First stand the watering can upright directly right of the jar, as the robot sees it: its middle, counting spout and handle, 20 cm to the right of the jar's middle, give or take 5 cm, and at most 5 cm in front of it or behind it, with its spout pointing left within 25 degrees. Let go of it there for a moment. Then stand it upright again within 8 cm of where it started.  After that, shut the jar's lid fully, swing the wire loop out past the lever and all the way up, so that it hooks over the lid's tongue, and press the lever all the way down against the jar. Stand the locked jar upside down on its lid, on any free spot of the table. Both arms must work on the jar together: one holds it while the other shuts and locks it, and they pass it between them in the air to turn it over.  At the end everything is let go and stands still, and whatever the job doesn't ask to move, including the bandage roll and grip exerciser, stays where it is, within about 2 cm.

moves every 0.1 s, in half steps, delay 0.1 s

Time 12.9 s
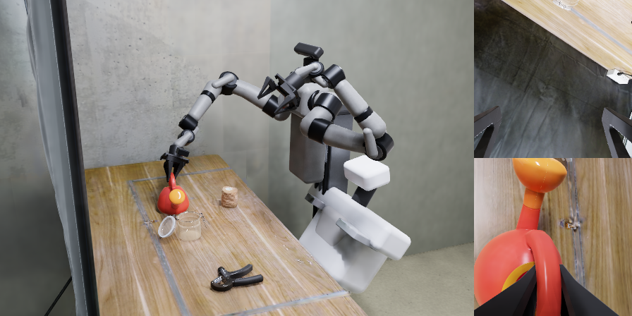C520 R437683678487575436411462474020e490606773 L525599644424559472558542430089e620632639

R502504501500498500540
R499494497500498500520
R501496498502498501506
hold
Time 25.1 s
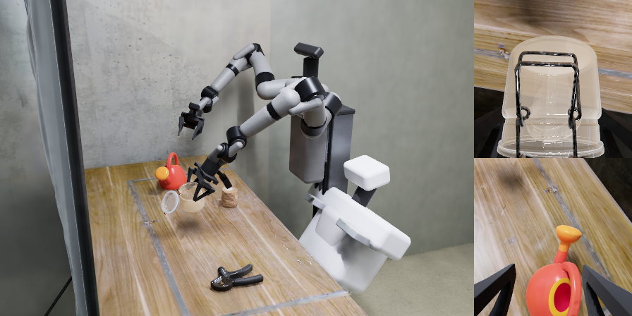C520 R447655737476554419404473511058e520581818 L460675635443582490540517410079e559585631

R521466467465484496500 L504454536532484488490e514494497
R520468469465484496500 L505458538533484486490
R520474469466484494506 L505460538531486486490
R520476469464484493506 L506460541530488488490
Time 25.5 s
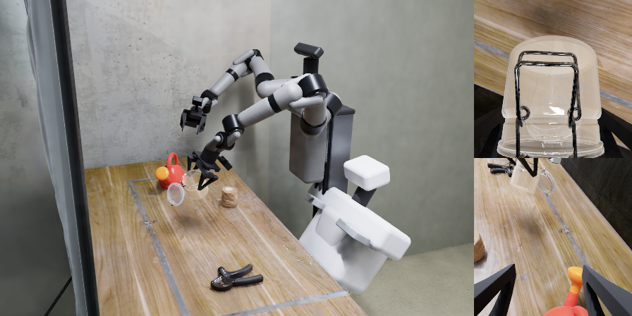C520 R452647729490535407403477502060e520590821 L463668643453588504553532422079e561582631

R521474467464484493507 L506460541530486488490
R520478469464484493505 L506462543533486486490
R520480469464484493508 L504458542533486486490
R519484471465486491506 L506460541531486486490
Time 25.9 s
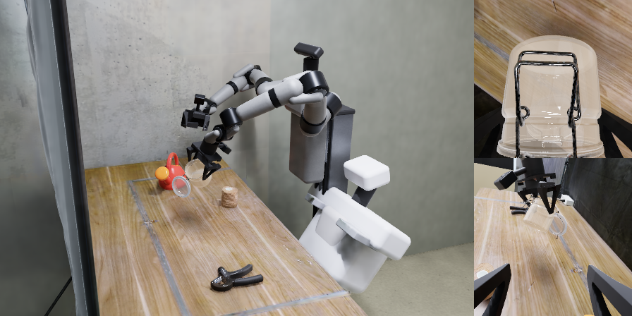C520 R458641721505511401403479493069e520609824 L465661652461590521566543438079e562580632

R520482469462484492508 L508462541531488486490
R519480466464484493506 L509464540533488486490
R517472466465484496509 L510464538533486486490e511504493
R519472466465482496507 L511466538533486485490
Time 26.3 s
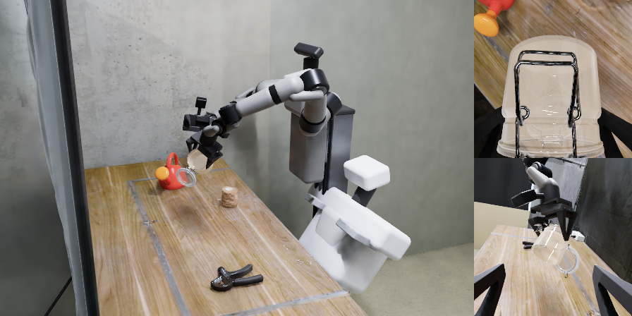C520 R464637715518486403403481485079e523634820 L466654661467587538576548456079e562579632

R519476466465482496509 L510464542533486486490
R519476466463482495506 L509464544533486486490
R508484479477490498500 L512462543533486486490
R496494494492500499500 L510466536533484486490
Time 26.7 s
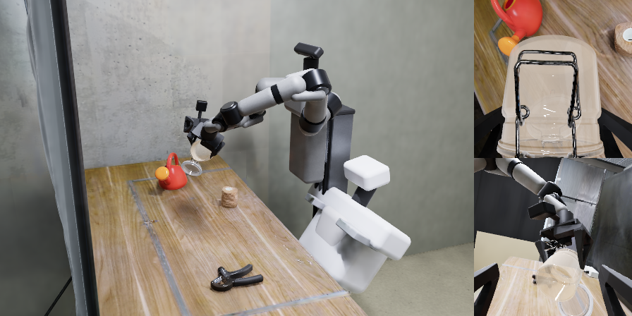C520 R470633708530464412405480476088e522647812 L468647669471579554585547476079e564579632

R492500504 L511466538533486485490
R493500502 L511464538533486485490
R495502502 L511464538533486486490
R493502502 L511464540533486486490
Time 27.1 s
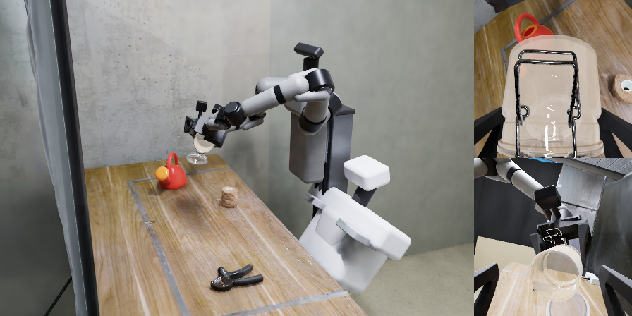C520 R470633708531463413405479476088e522649810 L470641678473567569591541497079e566579631

R495502502 L506478524520492492490
R496502500 L506480519515494493490e514512490
R496502500 L507476522521490491490e514512490
L508472531522492493490
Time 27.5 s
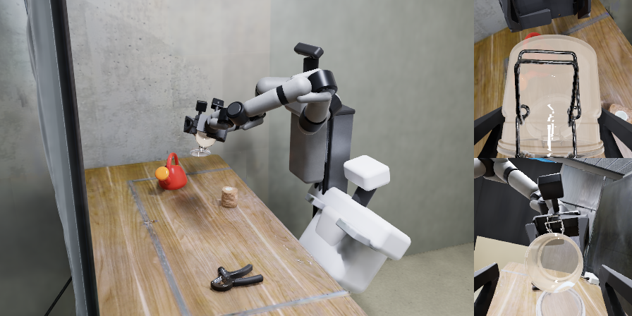C520 R469632708531463412405479476088e522649810 L471636683471558576594533510079e568579630

L506488517512496496490
L500484511509496499490
L500482511511496498490
L503482514511496498490
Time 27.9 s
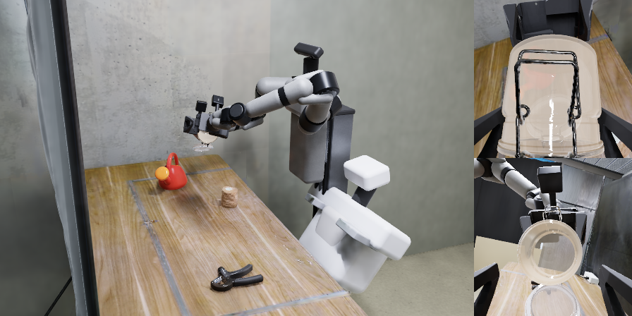C520 R469633708530463412405479476088e522649810 L473634686471552580595527517079e570580629

L504484512511496498490
L501484513511496498490
L500482511510496497490
L502484511509498499490
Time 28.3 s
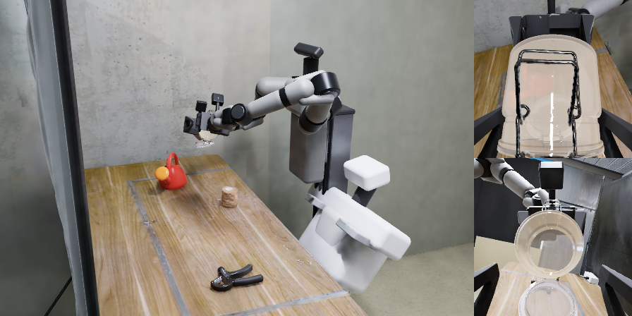C520 R469633708530463412405479476088e522649810 L473632689470547583595522522079e571580629

L501486509
L499490504
L499492504
L499492502
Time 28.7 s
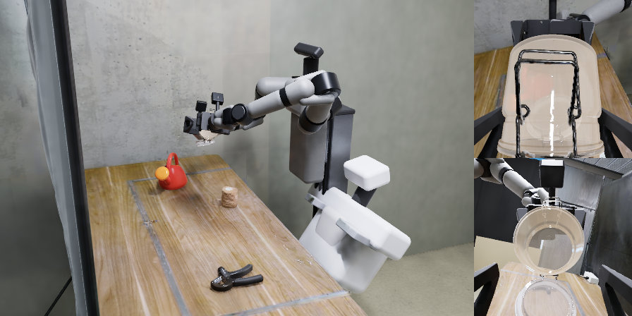C520 R469633708530463412405479476088e522649810 L474632689470545584595520523079e571580629

L499492502
L499492502
L499494502
L499496502
hold
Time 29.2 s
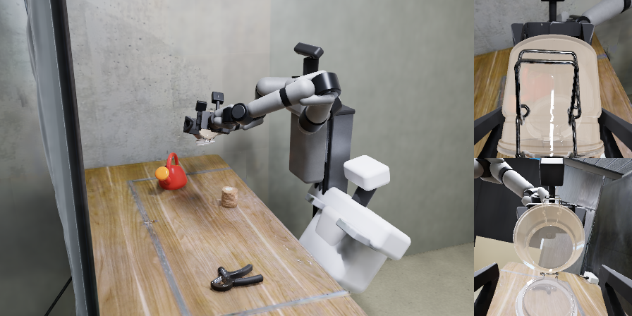C520 R469633708530463412405479476088e522649810 L474631690470545584595521523079e571580629

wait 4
R507490481503500499500
R512482466
R521474461502498501500
R515480476
R513484481502498501500
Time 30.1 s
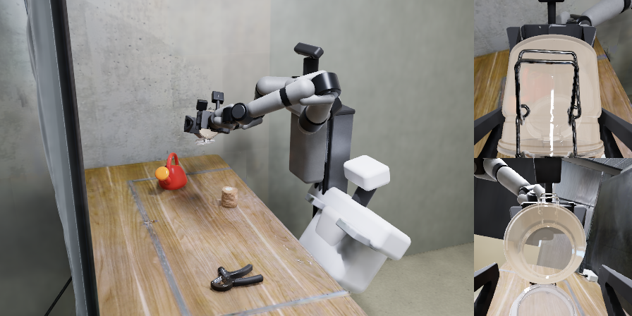C520 R470631703528465411405480477088e521649809 L474631690470545584595522523079e571580629

R512486479
R515484478
R511484481499500502500
R513486483
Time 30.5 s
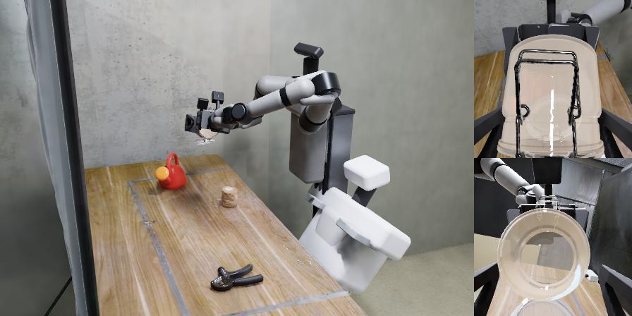C520 R471629700528466410405480478088e520648808 L474631690470545584595522523079e571580629

R514486484502498501500
R513488483
R512486485
R510490491500498500460
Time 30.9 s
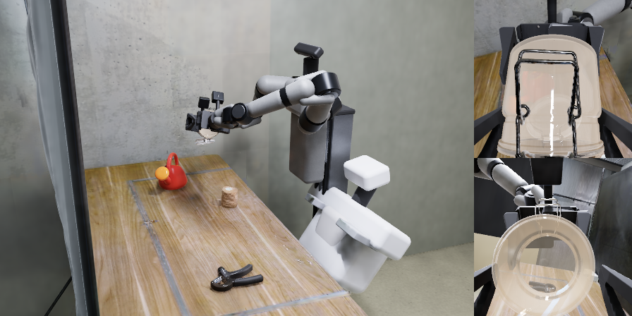C520 R472628697528467410404481478088e519648808 L474631690470545584595522523079e571580629

R508492495499498502460
R506494496499498502460
R506494496500498500460
R506494496500498500460
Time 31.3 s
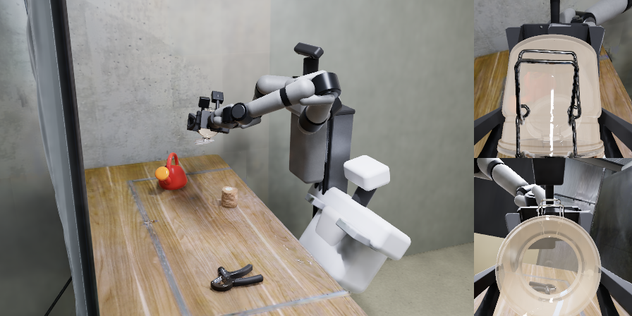C520 R473627697528467410404481478079e519648808 L473630690469544584595522524079e571580629

R506494496
R505496498
R505496498
R505496498
R505498498
R505498498
R505498498
R505498498
R505498498 L502502501498500499514
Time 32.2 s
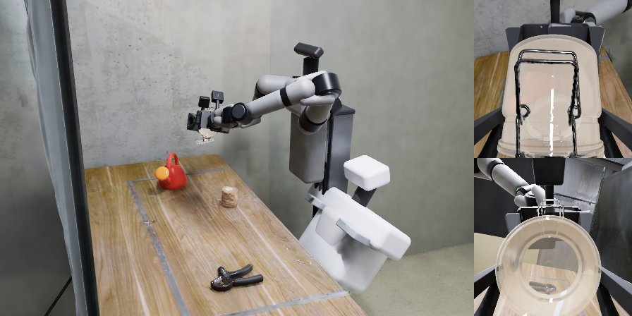C520 R473627696528467410404481478079e519648808 L473630689468544584595522524079e571581629

R504498500 L502502501498500499511
R504498500 L502502501500500500511
hold
hold
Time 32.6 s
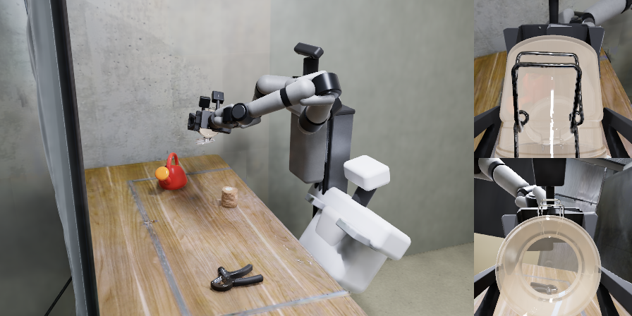C520 R473627696528467410405481477079e519648808 L473630690469544584595522523088e571581629

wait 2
L499504491504500501500
L501508485506500500500
L502512484506500500500
L501510481506500500500
